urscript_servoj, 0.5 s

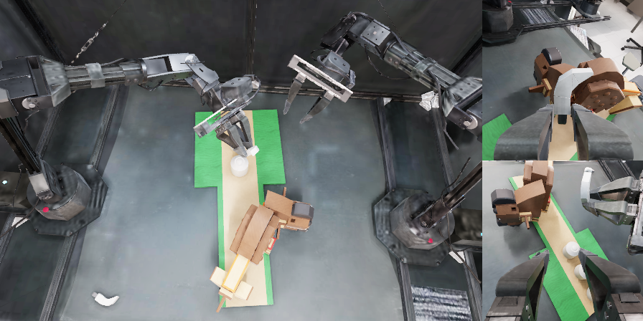R joints -50 8 0 52 97 -127, 167 -114 252, -67 47 -58, 37 88 28, 35. L joints 32 12 7 -64 68 81, 79 -11 227, -62 -62 -48, -78 56 28, 15. Camera -260 -17 867, 44 2 -90, 8 -100 1
servoj([-0.8721, 0.1442, 0.0022, 0.9058, 1.6952, -2.2201]) # right
rq_move(112) # right
servoj([0.5633, 0.2085, 0.1169, -1.1238, 1.1955, 1.4217]) # left
rq_move(195) # left

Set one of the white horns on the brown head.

servoj([-0.8687, 0.1549, 0.0109, 0.9108, 1.6902, -2.2268]) # right
rq_move(110) # right
servoj([0.5842, 0.2687, 0.1483, -1.3917, 1.0009, 1.3126]) # left
rq_move(255) # left
